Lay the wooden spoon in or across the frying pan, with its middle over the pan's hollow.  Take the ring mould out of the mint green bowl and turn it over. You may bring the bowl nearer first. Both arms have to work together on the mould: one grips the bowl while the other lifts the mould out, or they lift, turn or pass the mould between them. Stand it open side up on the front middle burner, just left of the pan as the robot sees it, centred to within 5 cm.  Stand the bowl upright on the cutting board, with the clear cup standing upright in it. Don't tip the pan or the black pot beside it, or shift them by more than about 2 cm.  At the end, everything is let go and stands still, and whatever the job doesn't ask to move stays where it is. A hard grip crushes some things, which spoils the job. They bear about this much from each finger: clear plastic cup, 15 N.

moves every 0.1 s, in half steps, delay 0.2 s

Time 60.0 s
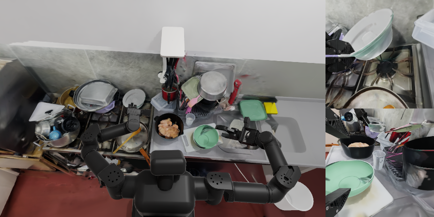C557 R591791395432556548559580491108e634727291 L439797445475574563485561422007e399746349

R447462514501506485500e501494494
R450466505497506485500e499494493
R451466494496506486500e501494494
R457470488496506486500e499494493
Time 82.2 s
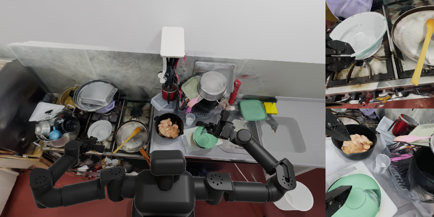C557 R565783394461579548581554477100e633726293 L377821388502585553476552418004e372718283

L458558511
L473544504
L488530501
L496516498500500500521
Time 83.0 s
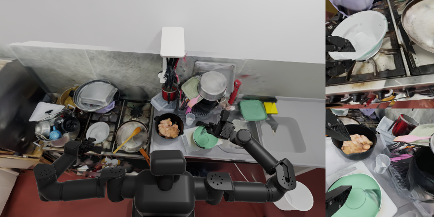C557 R565783394461579548581554477100e633726293 L370833390501585553477552418020e371723290

hold
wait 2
L499480486
L499458472
L497436471
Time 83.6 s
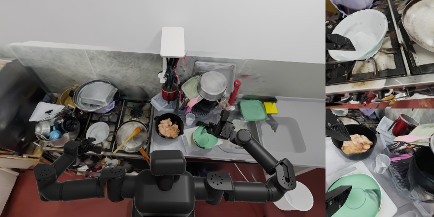C557 R565783394461579548581554477100e633726293 L370832389502585552477551417024e371722289

L500426475
L501412482
L500404487e521440461
L499438497e515458481
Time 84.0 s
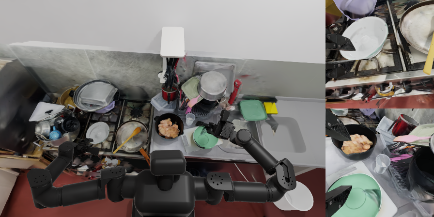C557 R565783394461579548581554477100e633726293 L369820383502586551477550417024e373714282

L499482497
L504502497
hold
hold
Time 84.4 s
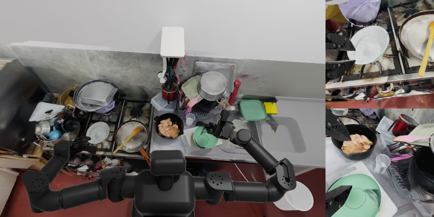C557 R565783394461579548581554477100e633726293 L369810382502585552477551417024e375708278

hold
R499500502e501502503
R501500512504498500500e500502504
R500500525510496499500e500504509
R501500537515494497500e500506513
R497498544520492497500e498508517
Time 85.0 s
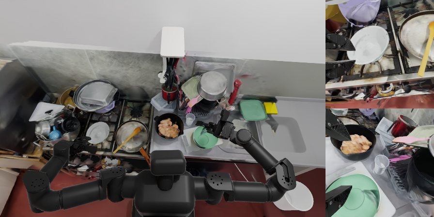C557 R565783395461578549581554478100e633726293 L369810382502585552477551417024e375708278

R496500550522488496500e498510521
R495500556523486494500e497510526
R493502555524484493500e496512528
R488500555528480490500e496510528
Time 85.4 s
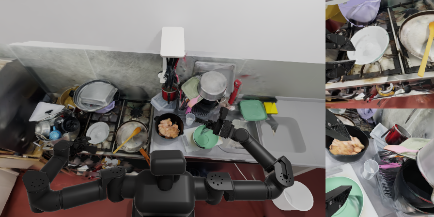C557 R565782404460571558583554491100e633727296 L369810382502585552477551417024e375708278

R486504551528476490500e494510528
R484508546527474487500e495510531
R483512541525472484500e492510532
R479516534522468485500e491508534
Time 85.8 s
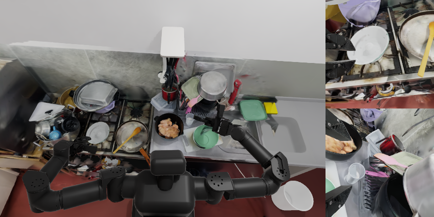C557 R563782417454560565587546518100e632730302 L369810382502585552477551417024e375708278

R478520529520466484500e491508534
R481528522518466480500e489506533
R482532513514466478500e490506531
R487536507511468479500e488504530
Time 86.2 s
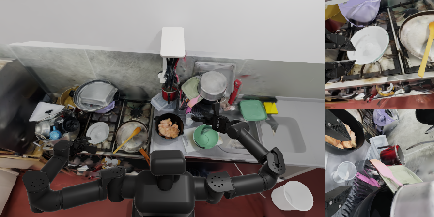C557 R559786424446555563584530546100e630732309 L369810382502585552477551417024e375708278

R491538504509468480500e489504528
R496542500505470478500e489504528
R498540499505472478500e488502526
R500536496502476480500e490502522
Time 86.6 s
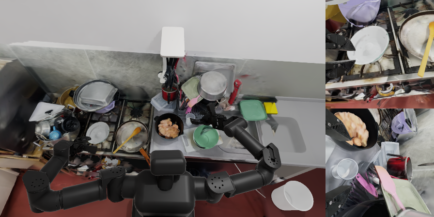C557 R556793425441560554573512567100e628733314 L369810382502585552477551417024e375708278

R505532496500480484500e492500519
R504526497500484487500e494500515
R505520498501488489500e494500511
R501510498499494493500e496500507
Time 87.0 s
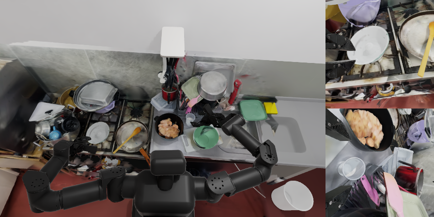C557 R557800424441567545562502579100e627733318 L369810382502585552477551417024e375708278

Re498500504
hold
hold
hold
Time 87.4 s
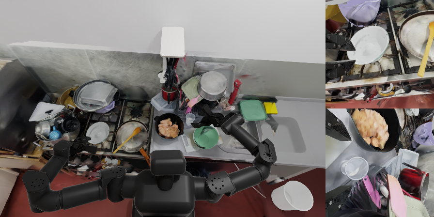C557 R558802423442570542559500581100e626733320 L369810382502585552477551417024e375708278

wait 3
R500506509
R499512518502498501500
R497518519
R494522515
R491522513497500501495
